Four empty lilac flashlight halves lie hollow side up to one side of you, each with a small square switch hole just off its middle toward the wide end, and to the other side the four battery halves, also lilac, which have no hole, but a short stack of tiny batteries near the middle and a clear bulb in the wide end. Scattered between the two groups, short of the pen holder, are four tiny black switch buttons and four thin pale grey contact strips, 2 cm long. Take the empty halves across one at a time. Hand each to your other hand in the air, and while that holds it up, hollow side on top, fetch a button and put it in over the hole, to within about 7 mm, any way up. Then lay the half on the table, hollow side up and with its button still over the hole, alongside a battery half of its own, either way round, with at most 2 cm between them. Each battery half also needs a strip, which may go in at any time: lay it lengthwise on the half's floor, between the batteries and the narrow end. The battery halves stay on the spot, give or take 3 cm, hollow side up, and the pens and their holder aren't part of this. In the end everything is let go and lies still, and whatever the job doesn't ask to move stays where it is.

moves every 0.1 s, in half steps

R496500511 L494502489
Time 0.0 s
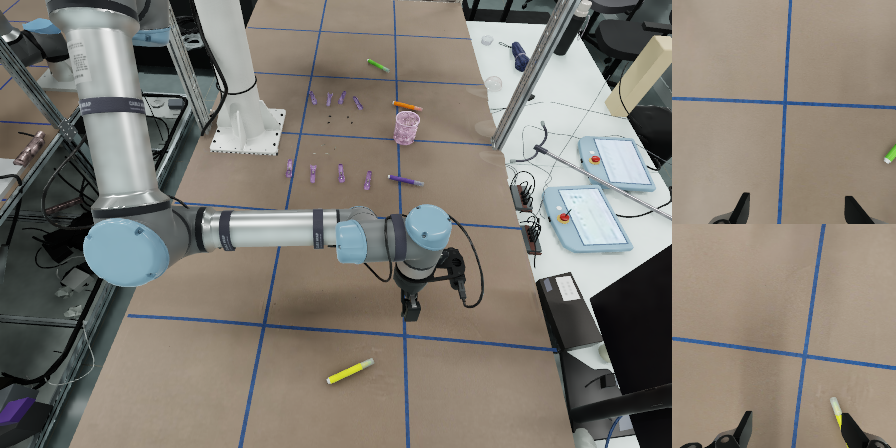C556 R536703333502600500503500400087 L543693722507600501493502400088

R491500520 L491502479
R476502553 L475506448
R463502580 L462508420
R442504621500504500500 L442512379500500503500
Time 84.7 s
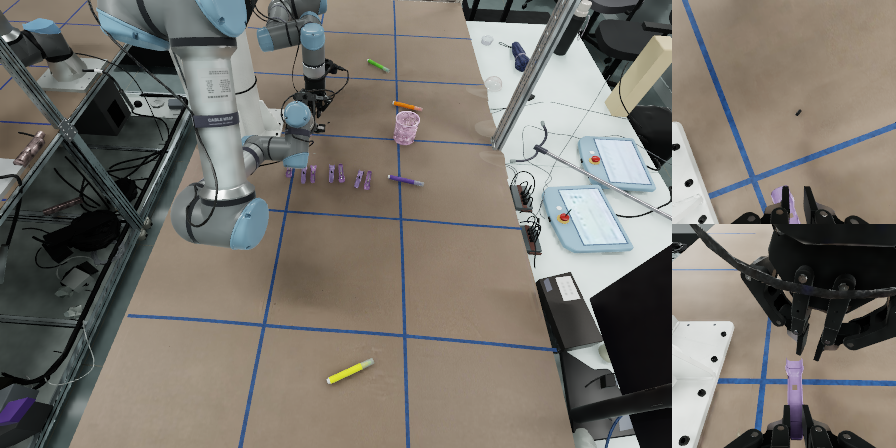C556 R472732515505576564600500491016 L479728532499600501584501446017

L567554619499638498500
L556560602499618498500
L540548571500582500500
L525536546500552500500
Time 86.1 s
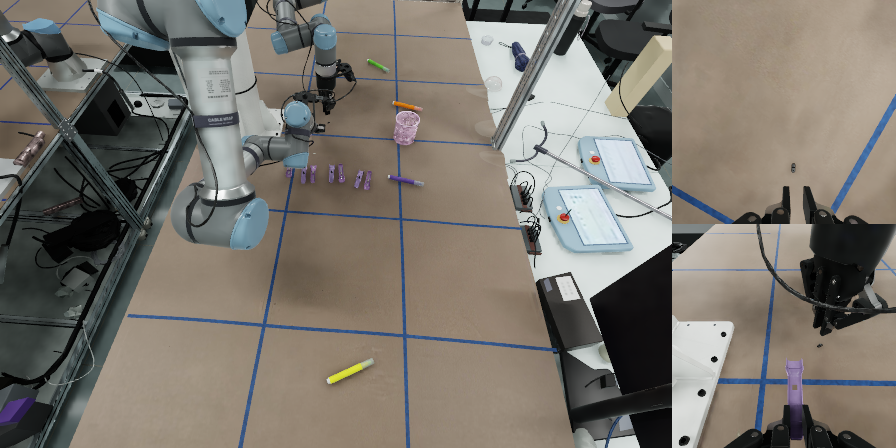C556 R472732515505576564600500491016 L487737547500600500539500408017

L512552505
L509564505
L507570502
L504560502
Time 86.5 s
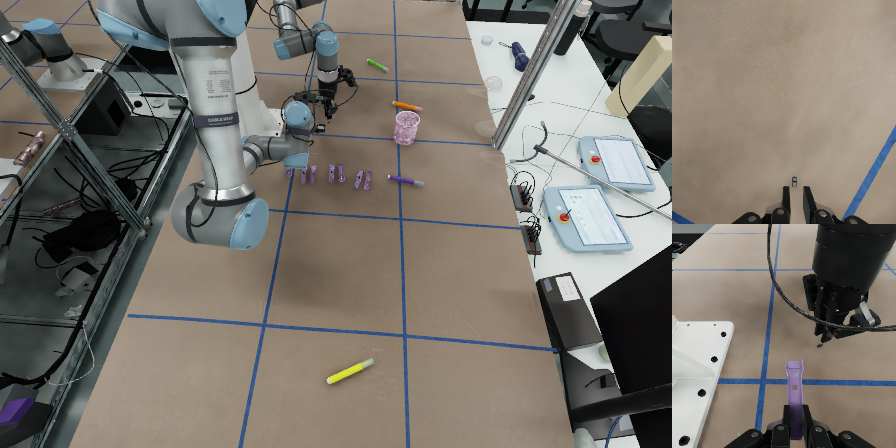C556 R472732515505576564600500491016 L489744548500600500539500408017

L500550500
L497536500
L496526498
L496518498
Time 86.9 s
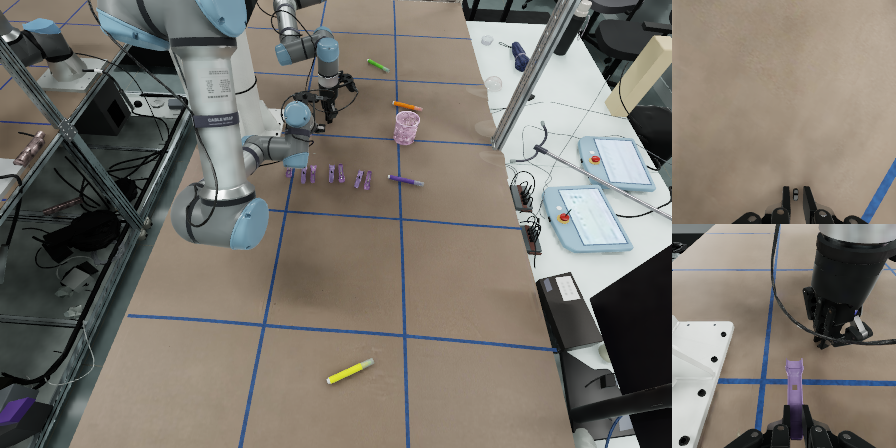C556 R472732515505576564600500491016 L489749548500600500539500408017

L496512498
L496508498500500500483
L497504500500500500483
L497502500500500500483
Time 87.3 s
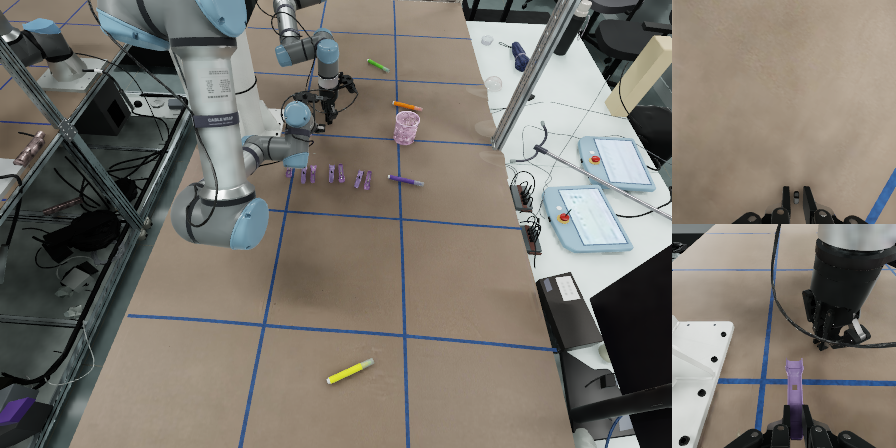C556 R472732515505576564600500491016 L489750548500600500539500408017

hold
L499490498
L500478500
L496444495500494500500
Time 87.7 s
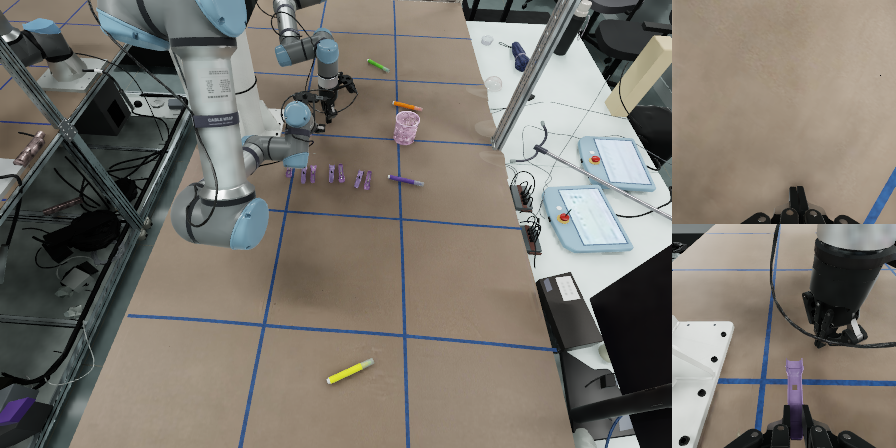C556 R472732515505576564600500491016 L489750548500600501539501408004

L494410489500488500497
L479382465500460500497
L468364443500432500497
L446376410500394500497
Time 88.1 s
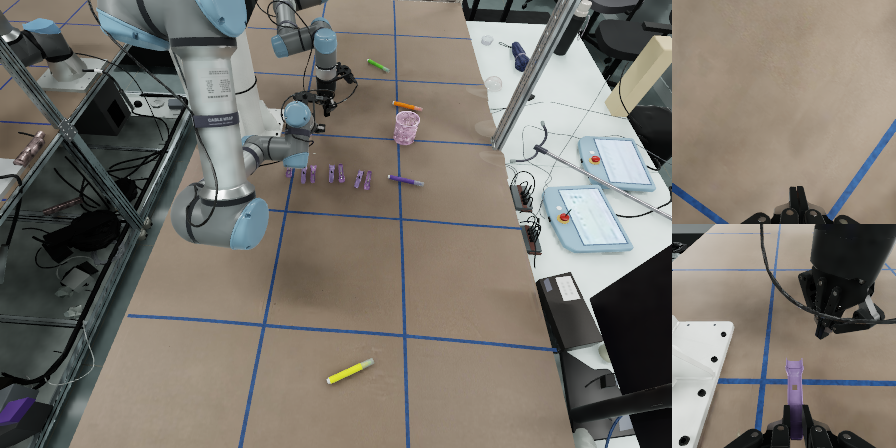C556 R472732515505576564600500491016 L487738545500600501552501415004

L427398384500362500497
L421430376499350498497
L420456374499348498497
L435482396499374498497
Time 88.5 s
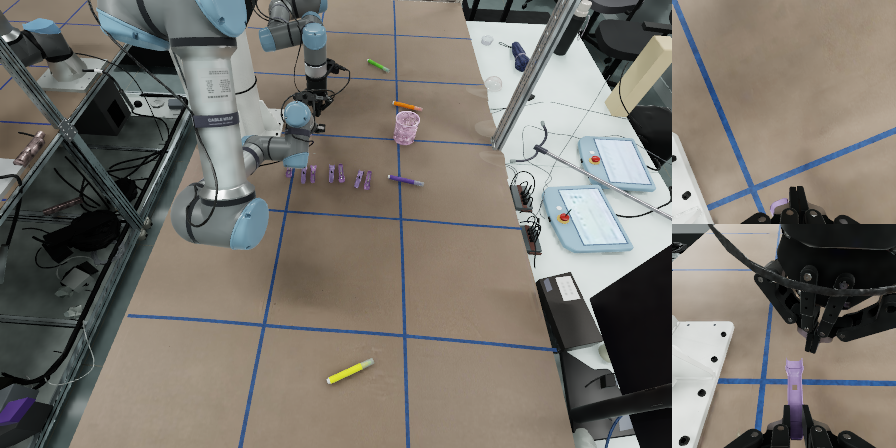C556 R472732515505576564600500491016 L478728531500600500591500458004

L448502418500402500497
L465514446500436500497
L480522467500462500497
L489518480498480501497
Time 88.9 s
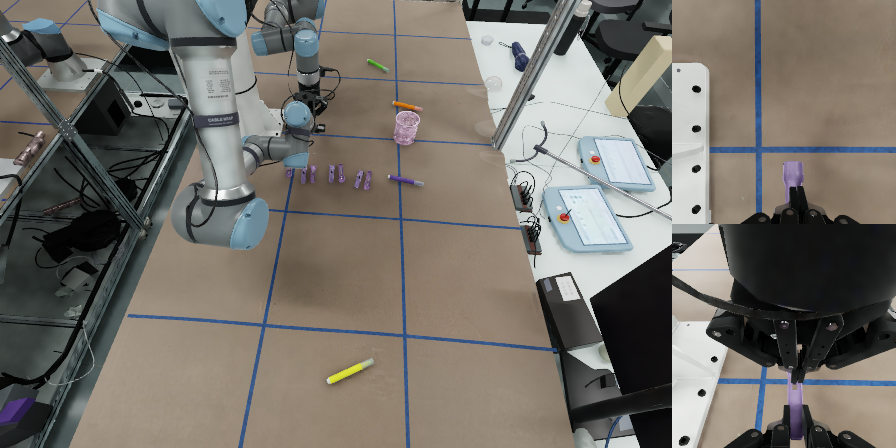C556 R472732515505576564600500491016 L473730524500600501599500489004

L495514488498492501497
L498508494
L499502496
hold
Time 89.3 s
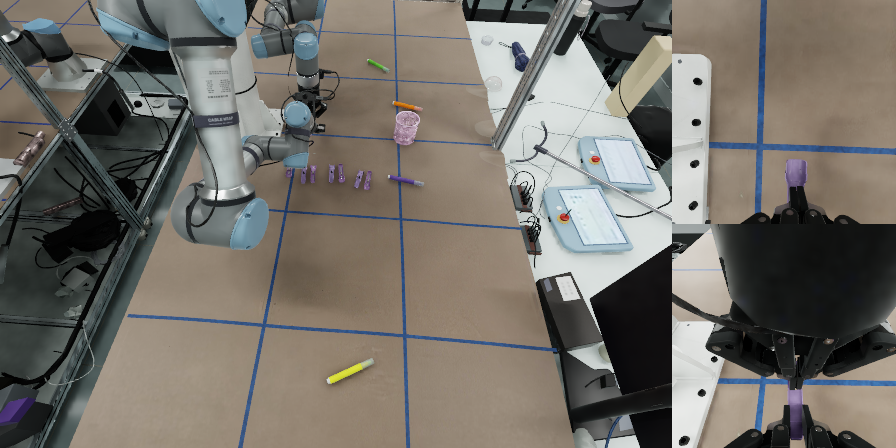C556 R472732515505576564600500491016 L472731523499600500600501492004

hold
hold
L502498499500500500514
L502498499500500500514
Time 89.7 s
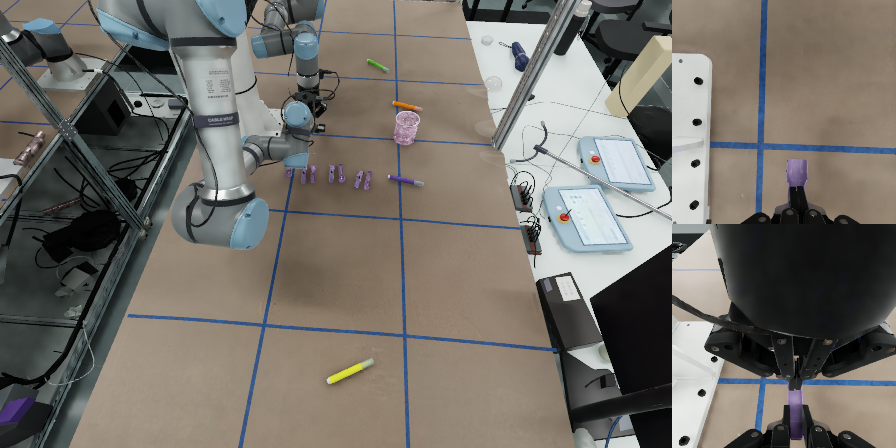C556 R472732515505576564600500491016 L472731523499600500600501492004

L502498499499500498514
L502496499499500498514
L503490500
L501482502
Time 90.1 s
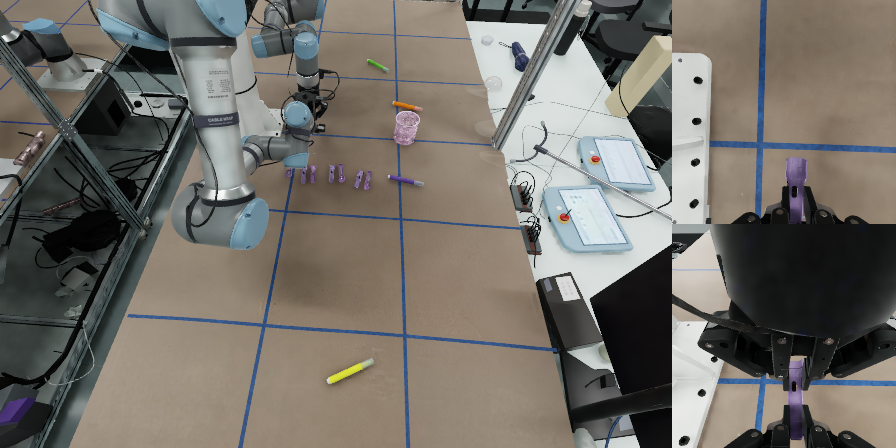C556 R472732515505576564600500491016 L472731523499600500600500491018

R490500488 L501464520
R481500474 L503448541
R460500445 L508442585
R441498422 L509444624
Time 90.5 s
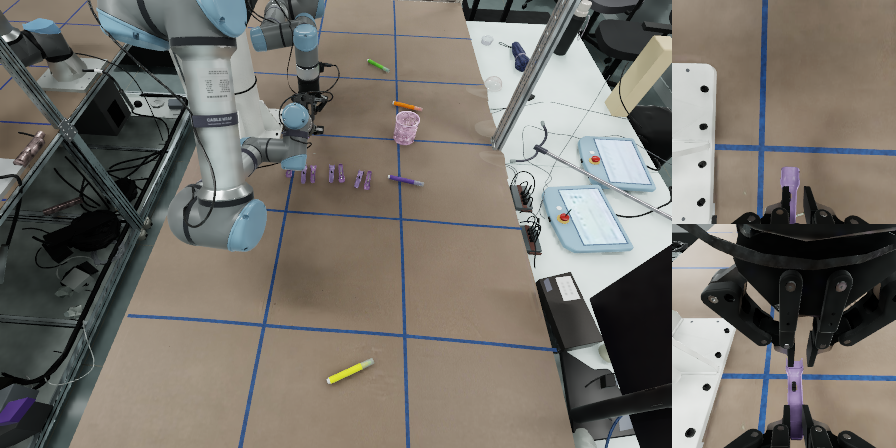C556 R470732512505577564600500491016 L473725527500600499600500491018

R422502396 L513458663503500500540
R408506379502500499490 L515472690503500500540
R400520367 L517484709503500500540
R395530361 L517492719501500502540
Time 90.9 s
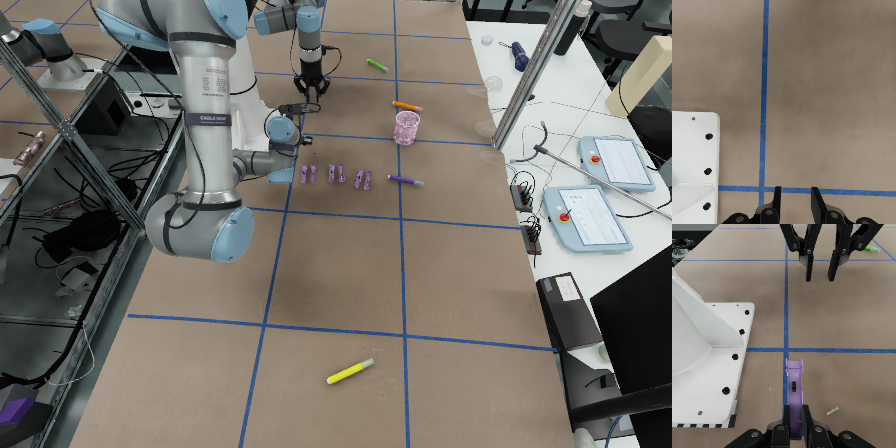C556 R459734499506576564600500491016 L474721548500600500600500491040

R399542365504500499490 L517496712500500500540
R403550370 L515496703500500500540
R422548393 L512496669500500500530
R437544414 L508498636500500500530
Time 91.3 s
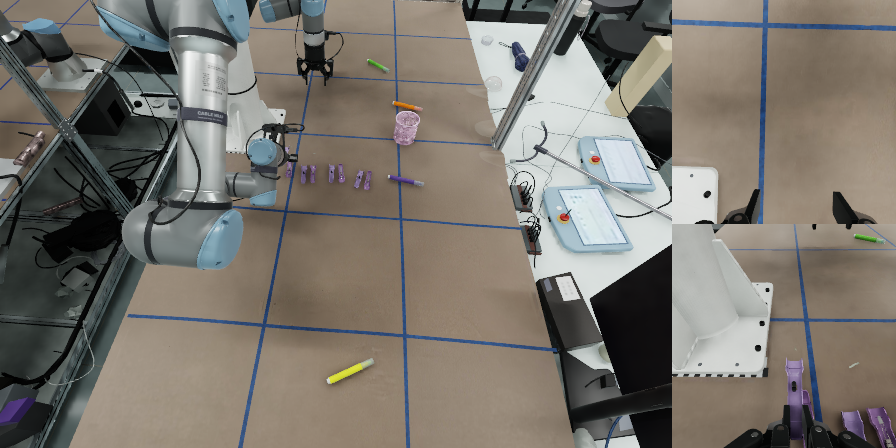C556 R448739484506575565600500491016 L476721572500600500600500491078

R460532442 L505498591500500500517
R476520465 L505498556
R486512480 L501500530
R494506489 L500500516
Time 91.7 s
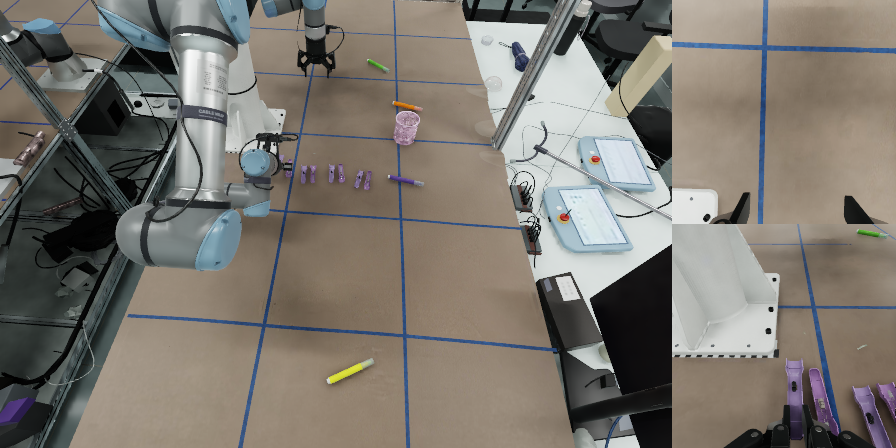C556 R444743478506575566600500491016 L477721580500600500600500491088

R498502494 L499500508
L499500506
hold
hold
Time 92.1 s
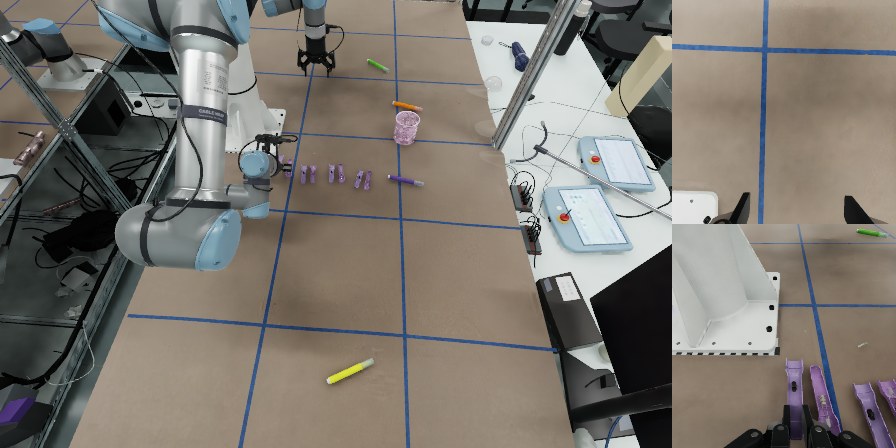C556 R443743478506575566600500491016 L477721581500600500600500491088

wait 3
R501504502
R500510500
R500518500
R499524498
R499526498
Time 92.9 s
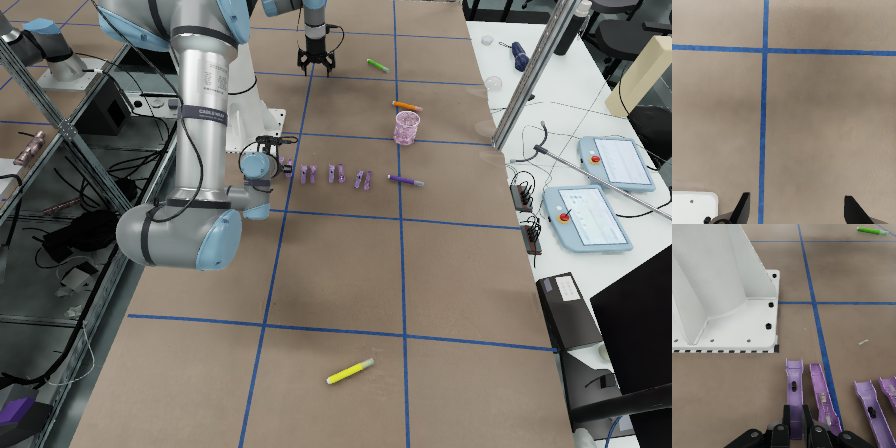C556 R444745477506575566600500491016 L477721581500600500600500491088

R498526501
R498522501
R498518501
R498512501500500500514
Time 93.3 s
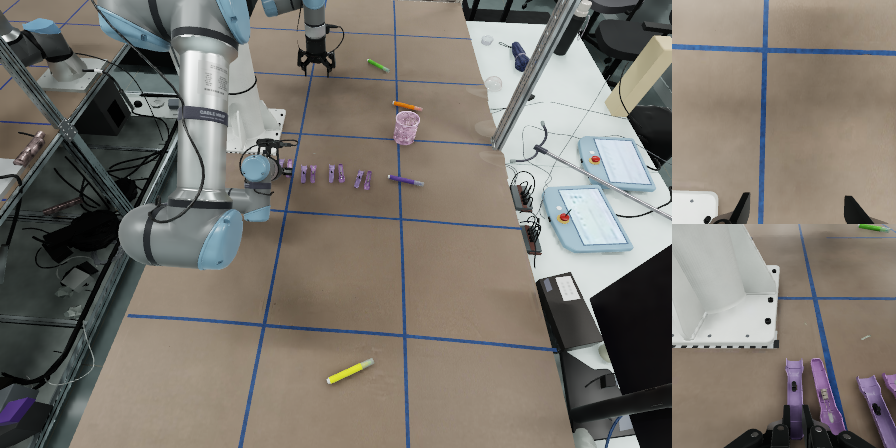C556 R444747477506575566600500491016 L477721581500600500600500491088

R500508503500500500505
R498504504500500500505
R498502504500500500505
R498494504
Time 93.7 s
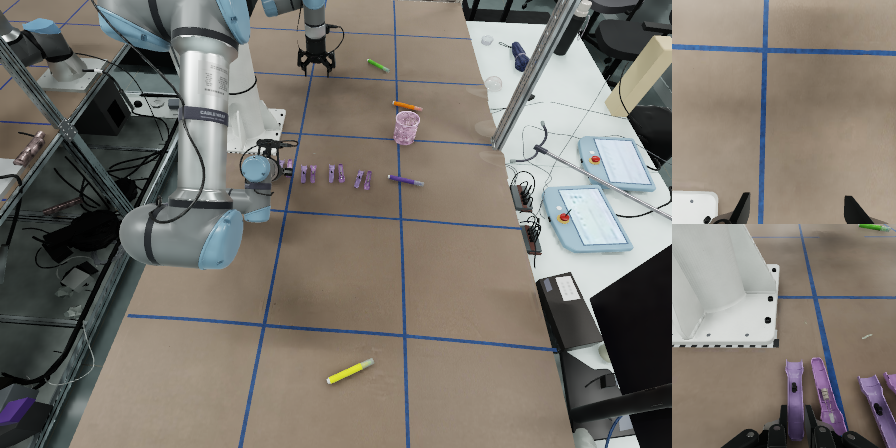C556 R444748477506575566600500491021 L477721581500600500600500491088

R500486503
R500468503
R498452501
R504450502497502500500
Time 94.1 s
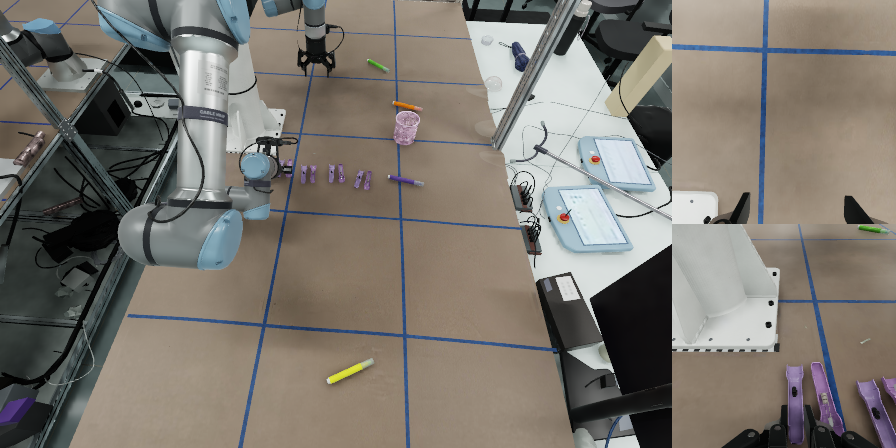C556 R444745478506575565600500491020 L477721581500600500600500491088

R507452505496506501500
R525464518484524503494
R541478531475540505494
R565488550459564510494
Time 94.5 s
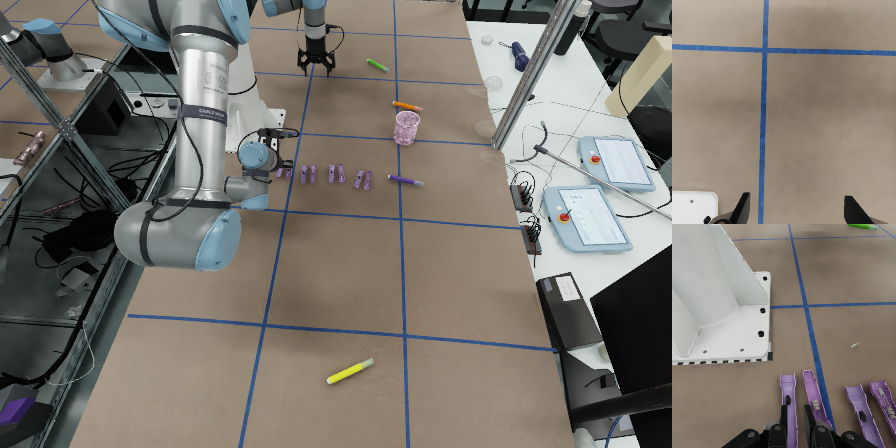C556 R446741480510579560599500483018 L477721581500600500600500491088

R583494566447584518490
R597498580441600526500
R607498585437608534500
R611500587441614541500
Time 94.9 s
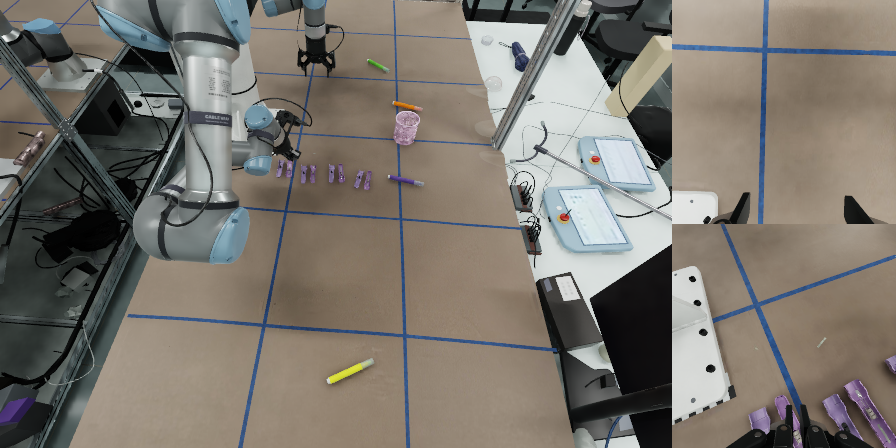C556 R457742489519592534585502447010 L477721581500600500600500491088

R612500589443616547500
R600500581453606549500
R590500571461596547500
R567498553474572537500
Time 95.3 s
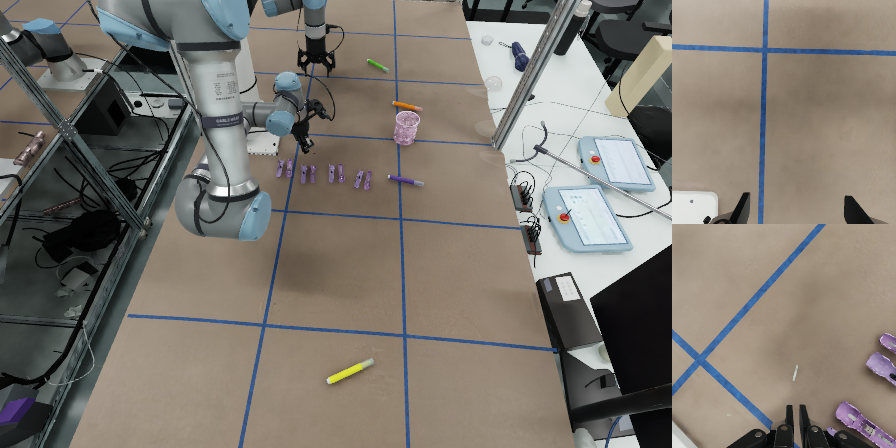C556 R469743499509599507553501415010 L477721581500600500600500491088

R547498539483550527500
R529498523490530516500
R516498513495518509500
R509500505497508505500
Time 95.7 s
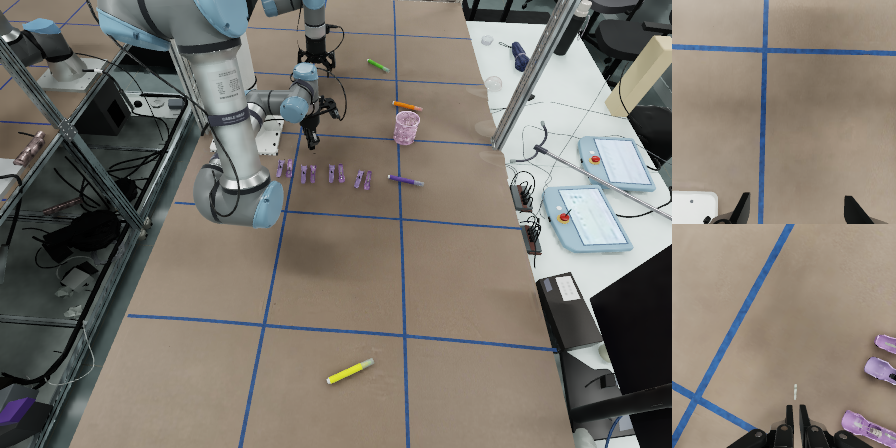C556 R473743503501600501539500408010 L477721581500600500600500491088

R505500503
hold
hold
hold
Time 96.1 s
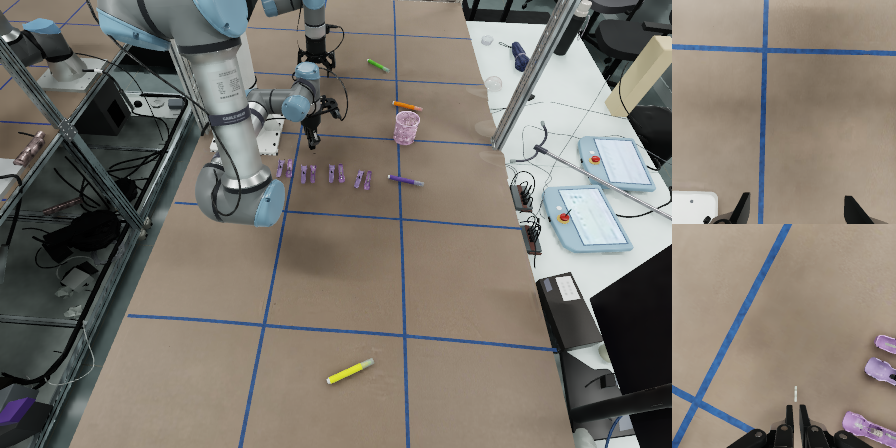C556 R474743503500600500538500407010 L477721581500600500600500491088

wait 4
R503506500500502500500
R506514501
R508526501500504500500
R510538502
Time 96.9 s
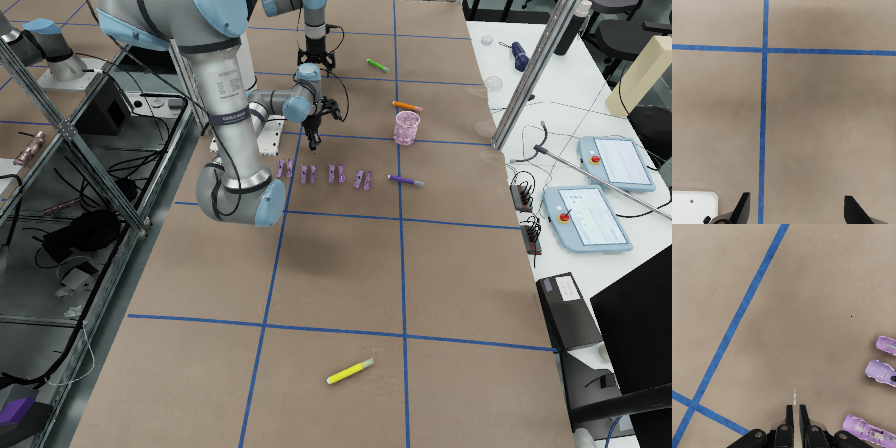C556 R475744503500600500537500407010 L477721581500600500600500491088

R508540504
R505540503
R504532502
R501526502
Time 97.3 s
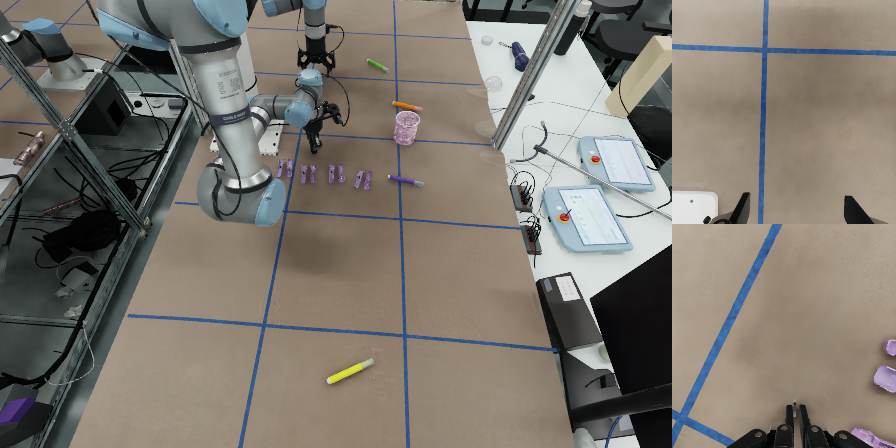C556 R475749503500600500536500407010 L477721581500600500600500491088

R501518502
R498512501
R498508501
R500504503
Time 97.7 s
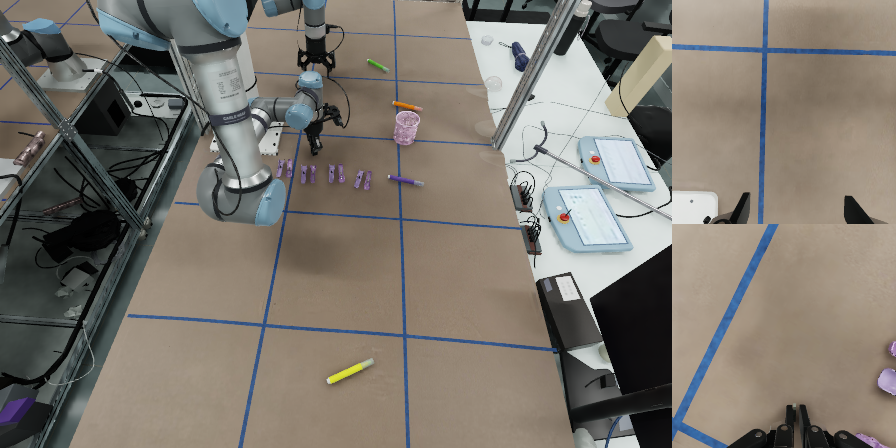C556 R476750503500600500536500407010 L477721581500600500600500491088

R500502503502502499490
R500502503500502500490
R501502502500502500490
hold
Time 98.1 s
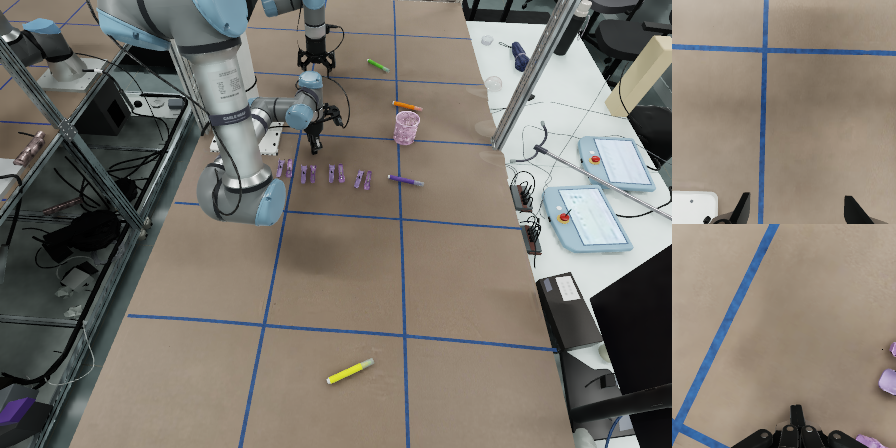C556 R476750504500600500536500407001 L477721581500600500600500491088

R500494500
R500486500
R499468498
R499448498500498500499
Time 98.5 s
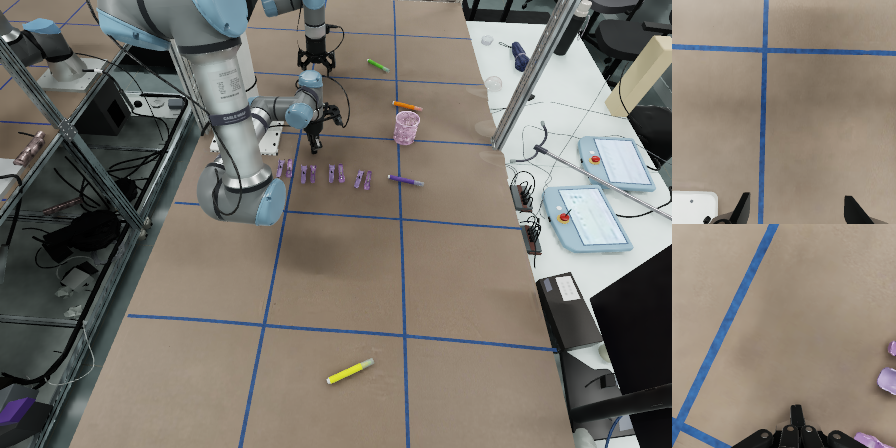C556 R476750503500600500535500406001 L477721581500600500600500491088

R490442490502482499499
R479442481502466499499
R455458462500428500499
R433472444500396500499
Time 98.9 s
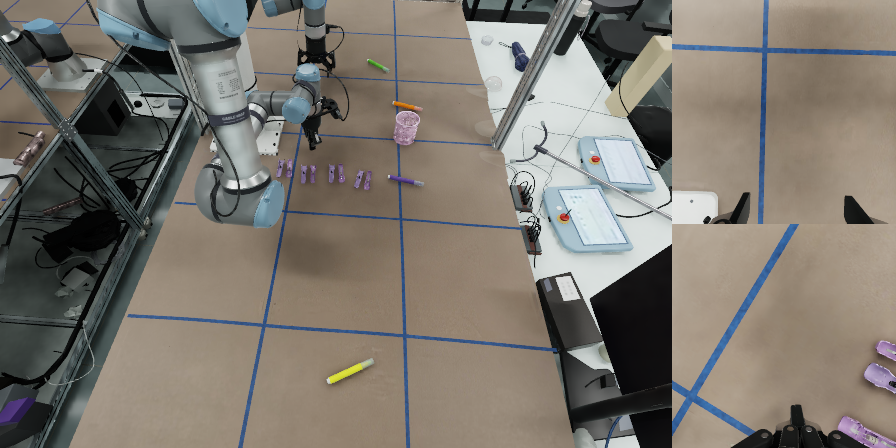C556 R473743501500600500548500412001 L477721581500600500600500491088

R410484426500364500499
R395490413500340500499
R395494413500340500499
R400494417500348500499
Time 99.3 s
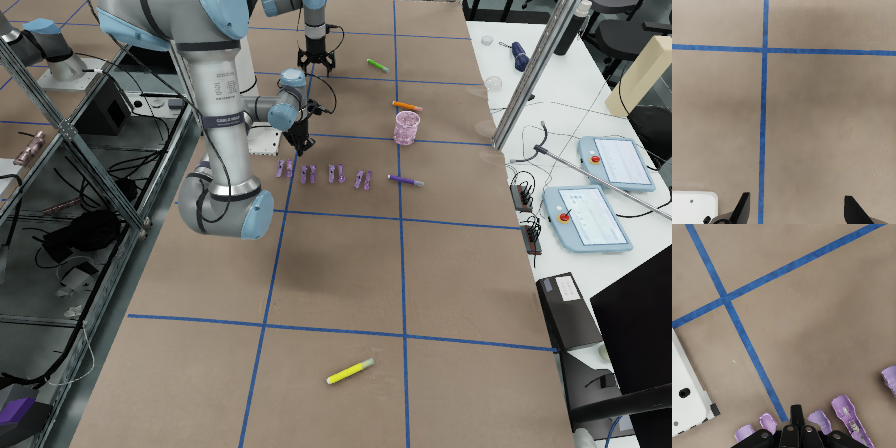C556 R462742492500600500590500456001 L477721581500600500600500491088

R422496434502380499499
R442496452502410499499
R463496471502442499499
R479496484500466500499
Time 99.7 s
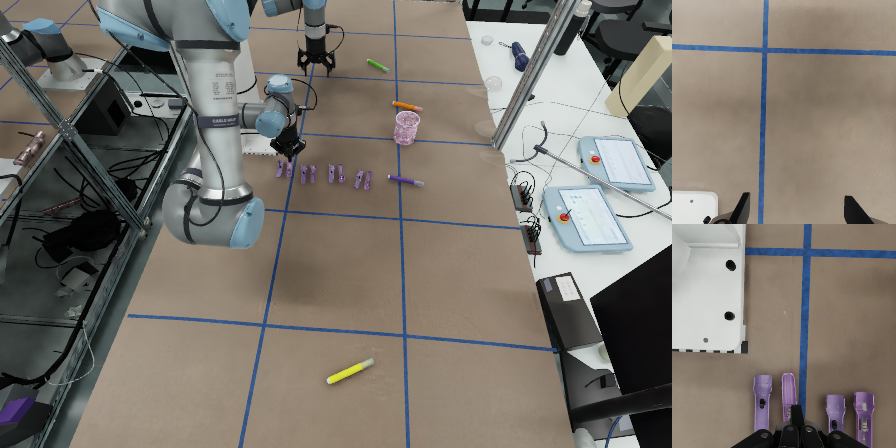C556 R454742485500600500600500496001 L477721581500600500600500491088

R488496492500482500499
R495496497500492500499
R497498500
R499498498
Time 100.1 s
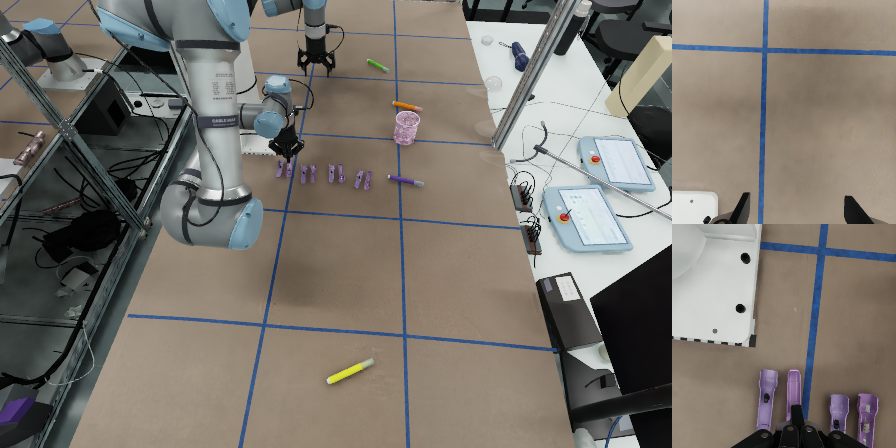C556 R453742485500600500600500501001 L477721581500600500600500491088

hold
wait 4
R500506510
R500514518
R500526526
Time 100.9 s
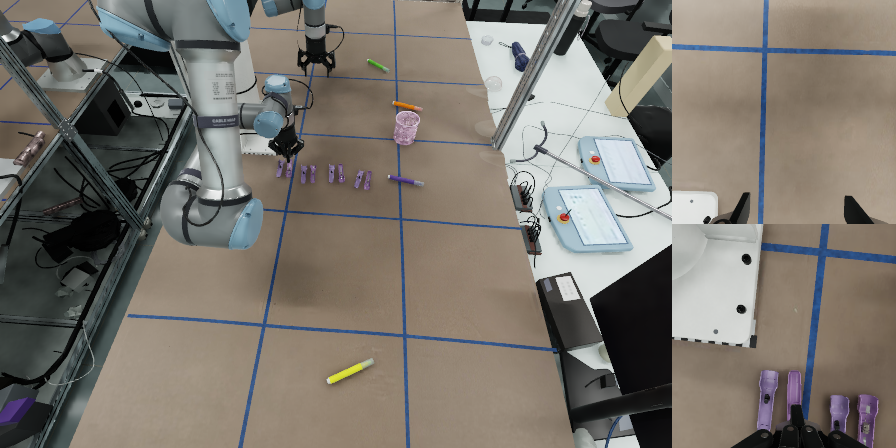C556 R453742485500600500600500502001 L477721581500600500600500491088

R500536528
R501538523
R500538516
R499528508
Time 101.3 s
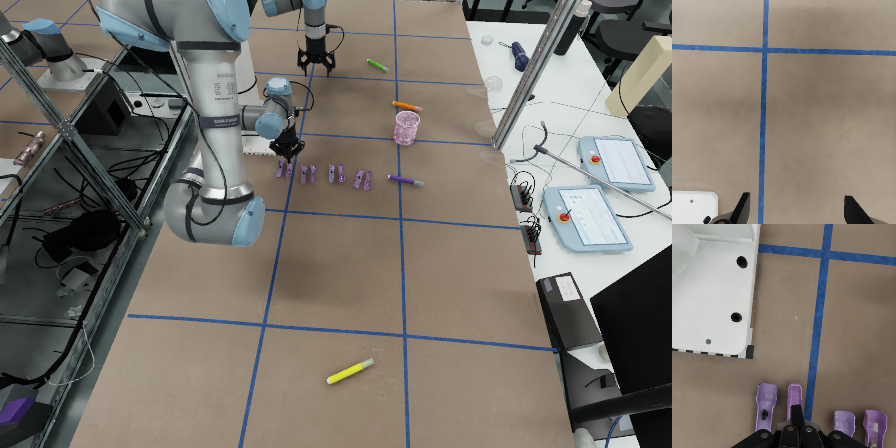C556 R453746488500600500600500502001 L477721581500600500600500491088

R499520506
R500512503501502502516
R500508503501502502516
R500504503501502502516
